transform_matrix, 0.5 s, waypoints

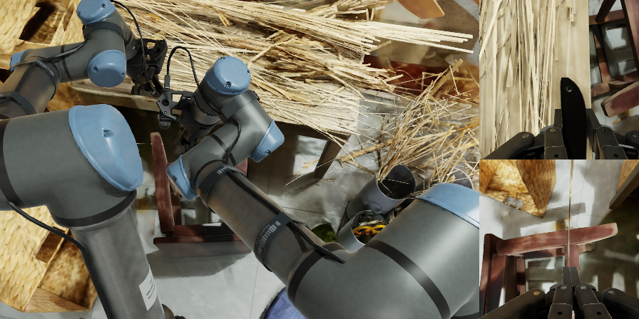R 514 262 88, -11 40 -91, 97 24 0, 1. L 679 383 21, 1 -26 -97, -100 -2 0, 24. Camera 136 35 1010, 36 8 -93, 21 -98 0
right matrix: -0.221 0.970 -0.106 0.514 0.881 0.245 0.404 0.262 0.417 -0.004 -0.909 0.088; gripper: 0.001
left matrix: 0.014 -1.000 0.007 0.679 -0.965 -0.016 -0.260 0.383 0.260 -0.003 -0.965 0.021; gripper: 0.024

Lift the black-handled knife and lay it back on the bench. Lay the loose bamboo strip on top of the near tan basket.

right matrix: -0.221 0.970 -0.105 0.514 0.881 0.244 0.404 0.262 0.418 -0.003 -0.909 0.088; gripper: 0.000
left matrix: 0.015 -1.000 0.004 0.679 -0.967 -0.016 -0.256 0.383 0.256 0.000 -0.967 0.022; gripper: 0.039
